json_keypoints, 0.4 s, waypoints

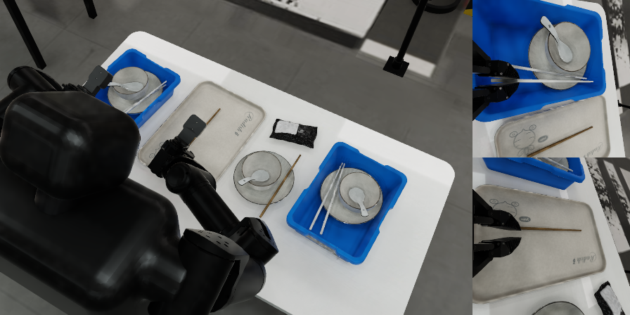R 435 112 59, 54 22 -81, -7 -95 -30, 13. L 426 357 70, 48 -12 -87, -23 -97 0, 6. Camera -151 -386 1285, 45 25 -86, 49 -87 0
{"right": {"points": [370.1, 86.2, 156.7, 435.9, 127.8, 63.8, 433.7, 96.4, 54.1]}, "left": {"points": [368.1, 371.7, 173.5, 423.2, 344.7, 69.6, 429.3, 369.7, 69.5]}}

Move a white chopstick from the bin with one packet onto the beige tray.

{"right": {"points": [337.9, -5.2, 233.4, 405.5, 25.9, 137.8, 403.6, -6.8, 131.6]}, "left": {"points": [381.3, 308.9, 234.2, 435.3, 281.1, 130.2, 438.7, 300.8, 128.6]}}
